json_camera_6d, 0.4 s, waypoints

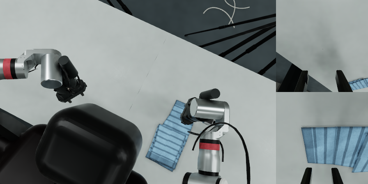R 215 85 1065, 1 19 98, -42 89 -17, 34. L -267 17 1002, 1 21 98, 84 -53 11, 44. Camera 1131, 0 -21 -98
{"right": {"position": [0.215, 0.085, 1.065], "rotation": [0.908, 0.408, -0.092, -0.418, 0.893, -0.167], "gripper": 0.034}, "left": {"position": [-0.267, 0.017, 1.002], "rotation": [-0.544, -0.819, 0.181, 0.839, -0.534, 0.106], "gripper": 0.044}}

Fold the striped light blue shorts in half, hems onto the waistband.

{"right": {"position": [0.223, 0.070, 1.070], "rotation": [0.907, 0.410, -0.091, -0.420, 0.890, -0.176], "gripper": 0.034}, "left": {"position": [-0.266, 0.018, 1.002], "rotation": [-0.544, -0.819, 0.183, 0.839, -0.534, 0.105], "gripper": 0.044}}
